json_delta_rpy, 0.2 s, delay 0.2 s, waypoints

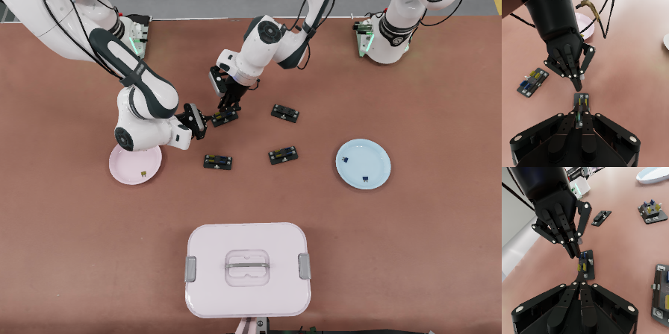R 324 -152 55, -55 51 -66, 83 37 -42, 0. L 293 -100 77, 12 -46 -88, -92 -39 8, 10. Camera 869 28 1034, -35 -3 -94, -1 100 -2

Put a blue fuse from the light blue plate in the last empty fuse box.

{"right": {"position": {"x": -0.1, "y": 31.4, "z": 32.1}, "rotation": {"roll": 3.8, "pitch": -8.5, "yaw": 2.2}, "grip": 0.21}, "left": {"position": {"x": 18.2, "y": 41.3, "z": 31.0}, "rotation": {"roll": 2.5, "pitch": 3.6, "yaw": 6.2}, "grip": 0.31}}
